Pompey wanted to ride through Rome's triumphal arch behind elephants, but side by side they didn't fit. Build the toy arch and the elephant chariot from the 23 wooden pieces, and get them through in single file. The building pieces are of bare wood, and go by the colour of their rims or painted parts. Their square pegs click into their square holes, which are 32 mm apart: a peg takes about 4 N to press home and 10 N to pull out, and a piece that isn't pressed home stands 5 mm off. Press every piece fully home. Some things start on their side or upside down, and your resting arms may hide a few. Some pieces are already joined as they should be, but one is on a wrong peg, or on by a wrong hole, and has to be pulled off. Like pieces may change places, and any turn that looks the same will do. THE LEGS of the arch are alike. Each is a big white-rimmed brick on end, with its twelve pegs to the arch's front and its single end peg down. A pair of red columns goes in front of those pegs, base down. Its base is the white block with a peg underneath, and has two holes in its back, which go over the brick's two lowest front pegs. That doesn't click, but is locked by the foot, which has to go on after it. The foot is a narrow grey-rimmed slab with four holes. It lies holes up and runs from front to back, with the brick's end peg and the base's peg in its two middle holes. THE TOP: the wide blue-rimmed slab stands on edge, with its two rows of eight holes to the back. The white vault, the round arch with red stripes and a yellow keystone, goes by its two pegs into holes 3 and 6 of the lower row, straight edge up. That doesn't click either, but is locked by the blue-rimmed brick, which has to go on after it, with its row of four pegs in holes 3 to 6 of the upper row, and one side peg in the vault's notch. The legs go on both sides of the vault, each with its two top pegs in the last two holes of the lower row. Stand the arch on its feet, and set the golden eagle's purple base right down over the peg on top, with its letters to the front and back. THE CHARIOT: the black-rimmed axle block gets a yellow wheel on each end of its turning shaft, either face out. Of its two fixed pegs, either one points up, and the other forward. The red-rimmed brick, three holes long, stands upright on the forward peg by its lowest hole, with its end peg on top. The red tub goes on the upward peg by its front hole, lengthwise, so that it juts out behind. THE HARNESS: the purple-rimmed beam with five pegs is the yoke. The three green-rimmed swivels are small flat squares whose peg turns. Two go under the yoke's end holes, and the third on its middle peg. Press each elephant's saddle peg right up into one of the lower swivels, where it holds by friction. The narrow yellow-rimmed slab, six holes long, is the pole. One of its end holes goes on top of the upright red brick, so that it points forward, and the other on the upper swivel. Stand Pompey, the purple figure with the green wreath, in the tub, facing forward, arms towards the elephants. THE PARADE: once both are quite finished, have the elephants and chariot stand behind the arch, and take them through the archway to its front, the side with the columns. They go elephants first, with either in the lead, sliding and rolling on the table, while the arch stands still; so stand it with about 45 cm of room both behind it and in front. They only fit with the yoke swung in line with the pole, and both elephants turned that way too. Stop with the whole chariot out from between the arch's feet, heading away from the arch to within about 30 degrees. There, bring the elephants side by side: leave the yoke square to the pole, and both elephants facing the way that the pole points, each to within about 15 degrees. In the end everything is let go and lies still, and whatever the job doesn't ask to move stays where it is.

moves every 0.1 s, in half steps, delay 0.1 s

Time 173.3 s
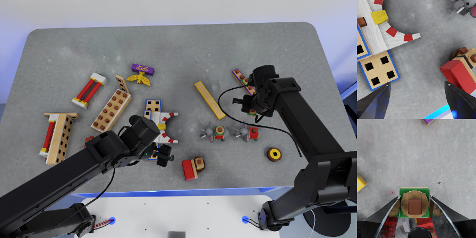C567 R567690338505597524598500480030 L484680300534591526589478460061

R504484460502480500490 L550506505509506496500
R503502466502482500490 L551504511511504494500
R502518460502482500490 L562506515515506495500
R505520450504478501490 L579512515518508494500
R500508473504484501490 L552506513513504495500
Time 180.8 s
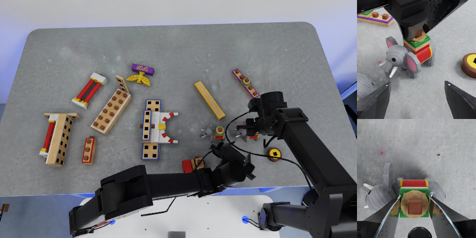C567 R568698324500596527600500500030 L556699307559544568576499435061

R500512492494500501490
R500510492
R500510492
R500510490
R500512490
R500512492
R500510492
R500510492
R500510492
R500510492
R499502496498500500490
R500494502500500500490
R500496500
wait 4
R500498500500500500517
R500498500500500500517
R500498500500500500514
R499496504
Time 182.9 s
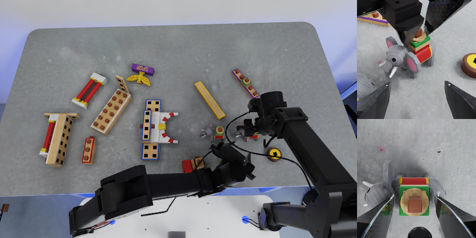C567 R569698323500597525600500500045 L556699307559544568576499435061

R499496504
R499496504
R499498504
R500490500
R500480498
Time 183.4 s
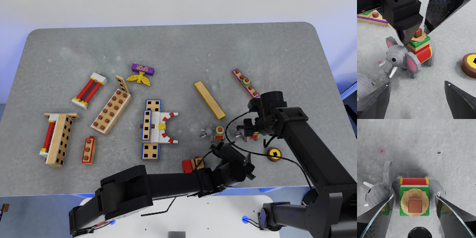C567 R568697324500597526600500501045 L556699307559544568576499435061

R501450506503496503500
R501428515503490503500
R500446539505484505500
R500478557503480505500
R499500569503478505500
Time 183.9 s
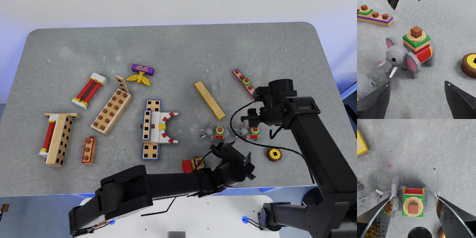C567 R569686330496595530600502506045 L556699307559544568576499435061

R498500547503484503500
R499500551508484502500
R503504562507482504500
R506508579509480504500
R503504552507486504500
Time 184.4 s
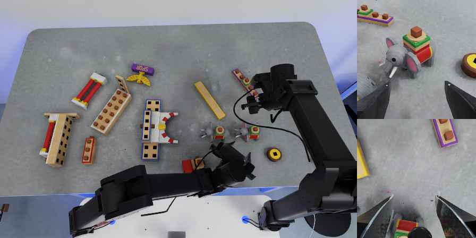C567 R569687344490594533598504520045 L556699307559544568576499435061

R504508550508484502500
R505512560510482502500
R510518576512478503500
R506512550508484502500
R506514550508484502500
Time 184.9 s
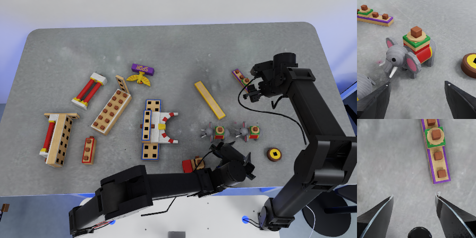C567 R571689359484591537595503532045 L556699307559544568576499435061

R508520559510482502500
R512528566510482502500
R511520545508486502500
R503520535508488502500
R499522533506490501500
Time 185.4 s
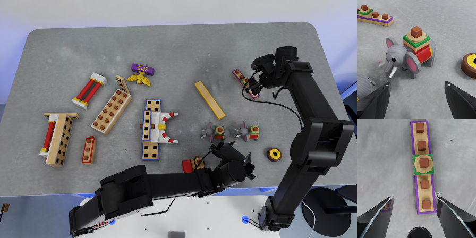C567 R573693371479589541591501542045 L556699307559544568576499435061

R500526531503492503500
R501522523503494503500
R500518518503494503500
R500514518
R499514516
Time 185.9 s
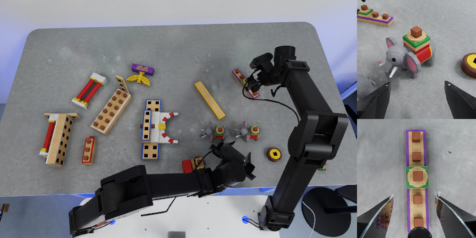C567 R574698376477587543588500547045 L556699307559544568576499435061

R499514512502496502500
R499516512
R499516512502496502500
R498512508
R497506503
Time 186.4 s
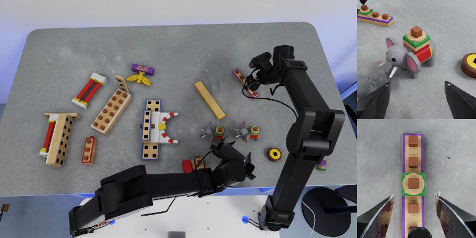C567 R574700379476587543588500548045 L556699307559544568576499435061

R498504502
R500504502
R498504502
R498506500
R498506500
hold
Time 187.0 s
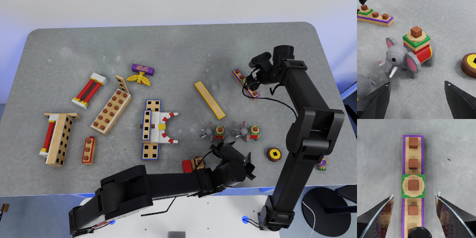C567 R574700379475587544587500549045 L556699307559544568576499435061

hold
hold
hold
R499508504500500500508
R497516505500500500508
R494526511500500500505
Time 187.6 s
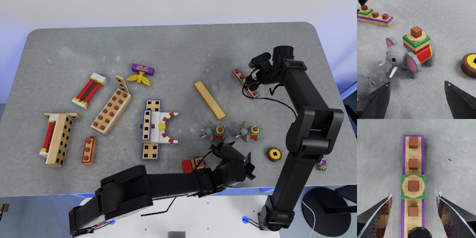C567 R574701380475587544587500549050 L556699307559544568576499435061

R491528514
R489528512
R492516509
R496510509
R498510510
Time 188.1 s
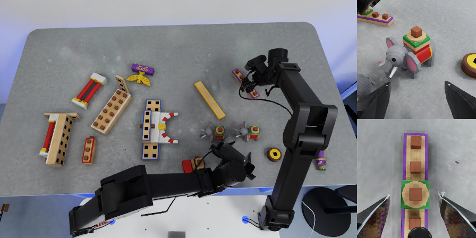C567 R572707382474587543587501550053 L556699307559544568576499435061

R496514509
R496512509
R496512509
R498510508
R501506506
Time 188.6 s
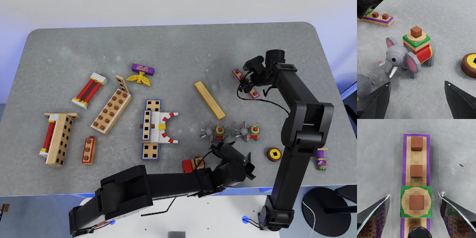C567 R571710383474586543587501550053 L556699307559544568576499435061

R501500504
hold
hold
hold
hold
